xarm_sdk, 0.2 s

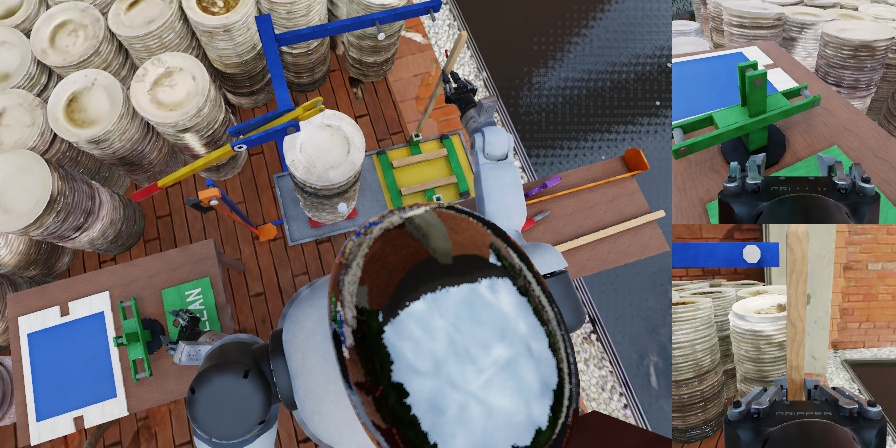R 625 -452 510, 96 -2 -27, -2 -100 0, 18. L 139 470 523, 44 68 -59, 86 -50 7, 58. Camera 50 58 1474, 22 -6 -97, -28 -96 0
right.set_servo_cartesian([624.8, -451.9, 510.0, 179.6, -74.4, -0.7])
right.set_gripper_position(148)
left.set_servo_cartesian([139.2, 469.6, 522.5, 173.5, -53.7, 65.1])
left.set_gripper_position(474)

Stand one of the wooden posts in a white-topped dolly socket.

right.set_servo_cartesian([624.9, -451.9, 510.0, 179.6, -74.4, -0.8])
right.set_gripper_position(0)
left.set_servo_cartesian([132.7, 480.6, 523.6, 175.3, -53.8, 68.6])
left.set_gripper_position(478)
